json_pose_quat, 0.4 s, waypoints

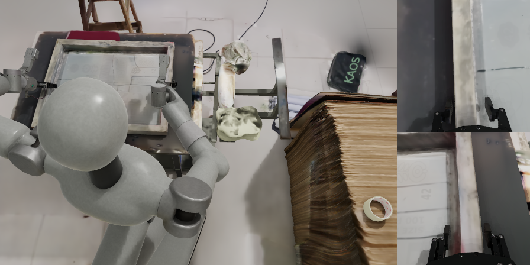R 551 116 35, 66 22 -71, 32 -95 0, 52. L 338 618 38, 45 15 -88, 32 -95 0, 53. Camera -110 -293 1227, 37 14 -92, 36 -93 0
{"right": {"position": [0.551, 0.116, 0.035], "rotation": [0.061, -0.914, -0.150, -0.373], "gripper": 0.052}, "left": {"position": [0.338, 0.618, 0.038], "rotation": [0.038, -0.957, -0.157, -0.241], "gripper": 0.053}}

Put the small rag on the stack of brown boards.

{"right": {"position": [0.541, 0.087, 0.101], "rotation": [0.060, -0.909, -0.200, -0.361], "gripper": 0.053}, "left": {"position": [0.333, 0.616, 0.110], "rotation": [0.040, -0.957, -0.152, -0.243]}}
